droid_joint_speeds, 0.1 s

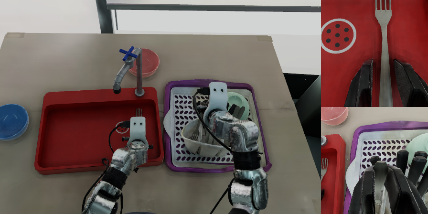R joints -76 -46 15 30 83 70 -33, 445 -181 193, 76 8 -64, 2 -99 -10, 14. L joints -63 0 -14 44 -43 47 42, 429 18 19, 69 0 -73, 0 -100 0, 24. Camera 12 2 885, 52 -6 -85, -3 -100 6

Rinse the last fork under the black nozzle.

[0.07, -0.01, -0.05, -0.12, 0.06, -0.01, -0.16, 0.54, 0.00, -0.01, 0.01, 0.01, 0.00, -0.02, 0.05, 1.00]
